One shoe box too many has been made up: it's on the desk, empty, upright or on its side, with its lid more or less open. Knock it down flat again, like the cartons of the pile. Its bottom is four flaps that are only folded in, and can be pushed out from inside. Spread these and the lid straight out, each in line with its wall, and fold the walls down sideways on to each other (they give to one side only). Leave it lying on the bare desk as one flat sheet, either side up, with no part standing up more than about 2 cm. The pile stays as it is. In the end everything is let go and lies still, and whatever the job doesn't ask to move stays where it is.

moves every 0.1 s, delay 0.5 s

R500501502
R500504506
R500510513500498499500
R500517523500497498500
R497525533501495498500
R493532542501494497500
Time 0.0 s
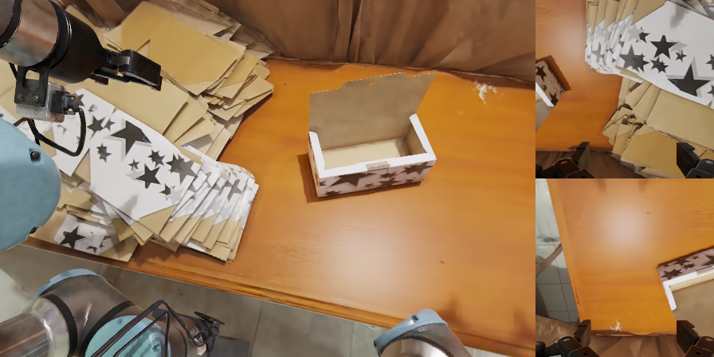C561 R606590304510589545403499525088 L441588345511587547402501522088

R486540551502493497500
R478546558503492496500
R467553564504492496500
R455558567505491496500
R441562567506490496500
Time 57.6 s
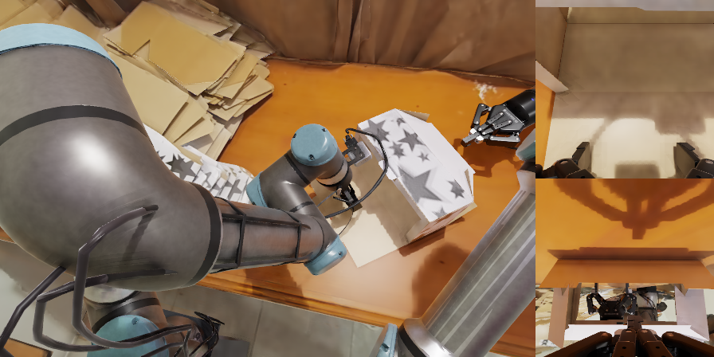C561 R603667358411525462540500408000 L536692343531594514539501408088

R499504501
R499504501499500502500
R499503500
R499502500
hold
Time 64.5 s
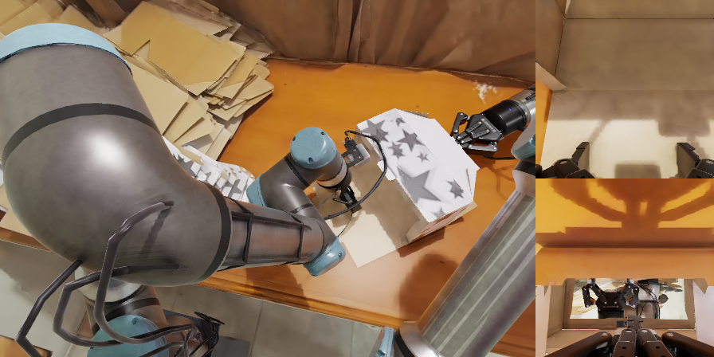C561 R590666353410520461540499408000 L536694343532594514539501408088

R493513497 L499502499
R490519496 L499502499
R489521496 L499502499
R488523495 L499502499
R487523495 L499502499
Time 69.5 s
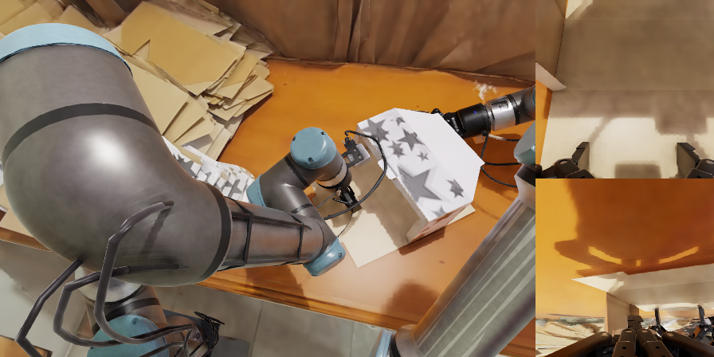C561 R577680372409542497503499400000 L536694343532594514539501408088

R502503525 L499502499
R502503524 L499502499
R502503514500499500500 L499502499
R502503504500497500500 L499502499
R502503492500494500500 L499502499
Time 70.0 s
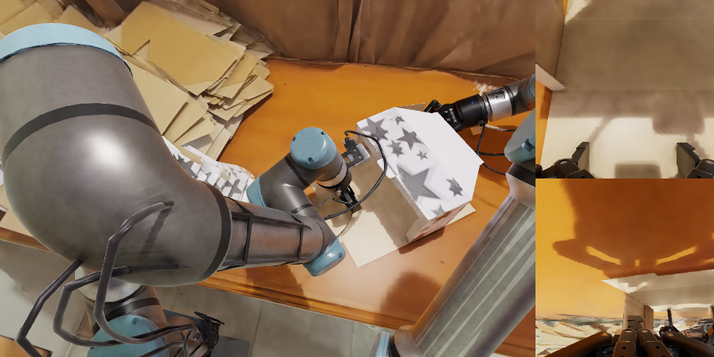C561 R578680379409542498503500400000 L536694343532594514539501408088

R503503484500492500500 L499502499
R504503479500490500500 L499502499
R504503477500489500500 L499502499
R505503476500489500500 L499502499
R505503475499489501500 L499502499
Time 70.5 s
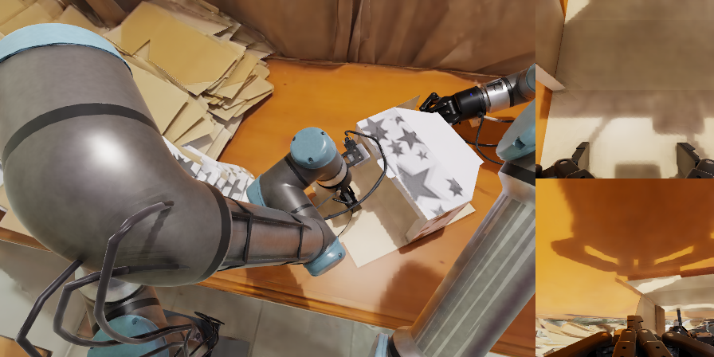C561 R579680384409542497503500400000 L536694343532594514539501408088

R504503480499491501500 L499502499
R504503480499491501500 L499502499
R504503480500491500500 L499502499
R505503478500491500500 L499502499
R505503477500490500500 L499502499
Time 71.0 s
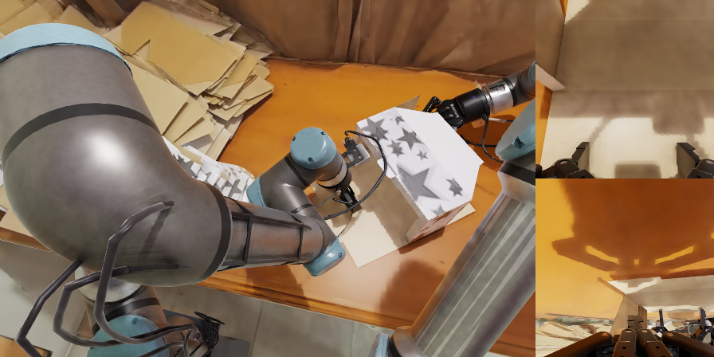C561 R580680379410542488513500401000 L536694343532594514539501408088

R506503476500489500500 L499502499
R506503475500489500500 L499502499
R505503481500491500500 L499502499
R504503480500491500500 L499502499
R503503480500491500500 L499502499
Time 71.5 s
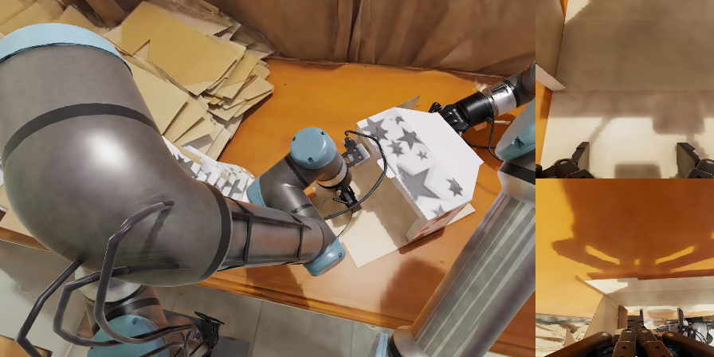C561 R581680372412542479523499403000 L536694343532594514539501408088

R503503478500490500500 L499502499
R503503476500490500500 L499502499
R502502475500489500500 L499502499
R503502474500489500500 L499502499
R502502480500491500500 L499502499
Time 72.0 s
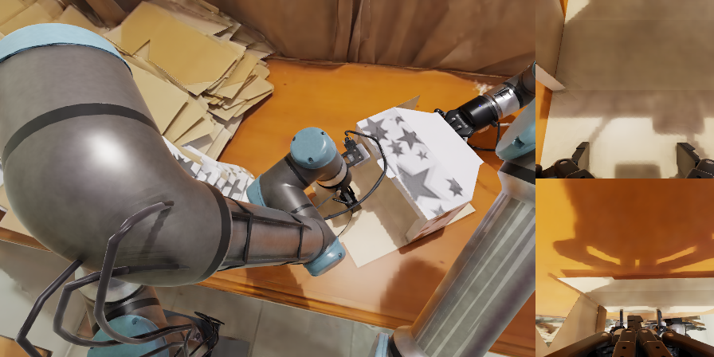C561 R583680366414542470533500406000 L536694343532594514539501408088

R501502480500491500500 L499502499
R500502479500490501500 L499502499
R499501478500490501500 L499502499
R498501476500489500500 L499502499
R498501475500488500500 L499502499
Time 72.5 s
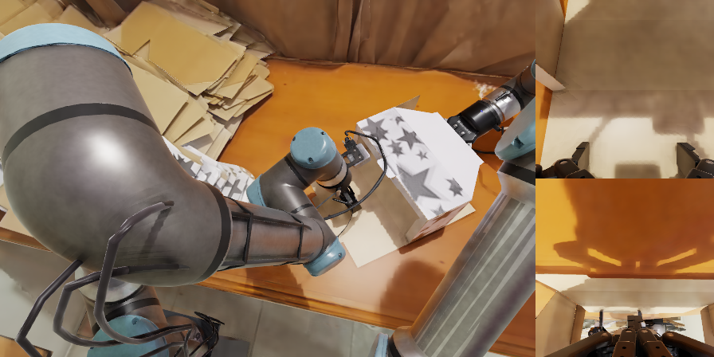C561 R584681359418542461543500410000 L536694343532594514539501408088

R498502476500489500500 L499502499
R498502476500489500500 L499502499
R499502476500489500500 L499502499
R499502475500488500500 L499502499
R500502475500488500500 L499502499
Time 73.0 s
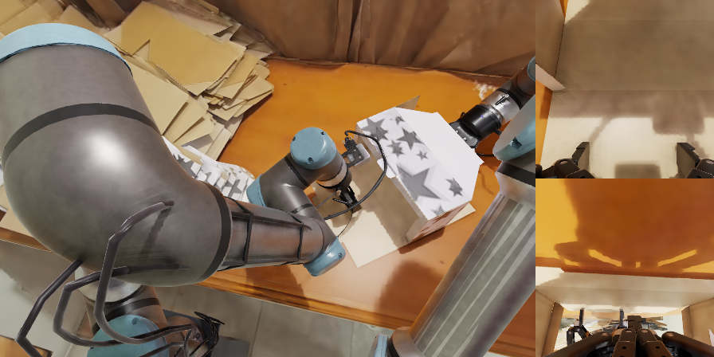C561 R585681352422542453552500414000 L536694343532594514539501408088

R500502474500488500500 L499502499
R500502477500489500500 L499502499
R504502479500490500500 L499502499
R508502481500491500500 L499502499
R513502482500492500500 L499502499
